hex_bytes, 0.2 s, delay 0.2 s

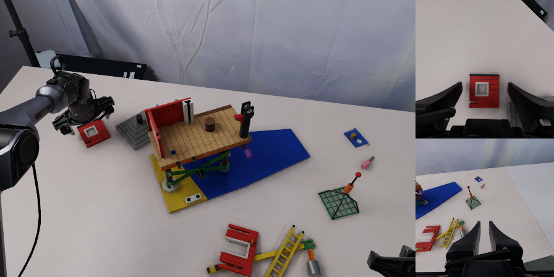R 329 518 162, 26 70 67, 94 -1 -35, 16. L -340 696 596, -16 93 32, 84 -4 54, 96. Camera 734, 0 79 61, 100 0 0

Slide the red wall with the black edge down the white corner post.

800800800800800800D397FE7F984881E7D980B080
